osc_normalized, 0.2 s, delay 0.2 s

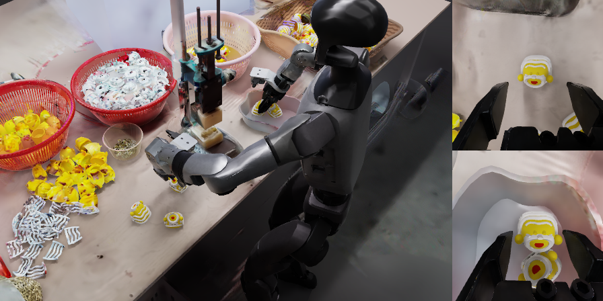R 243 -236 34, 44 9 -89, 19 -98 -1, 55. L 324 154 63, 5 -37 -93, -96 24 -14, 64. Camera -149 805 1004, 31 -61 -73, -90 -44 0

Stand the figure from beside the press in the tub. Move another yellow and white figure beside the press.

[-0.122, 0.133, 0.103, 0.030, -0.085, 0.163, -0.56, 0.000, 0.000, 0.000, 0.000, 0.000, 0.000, -0.59]
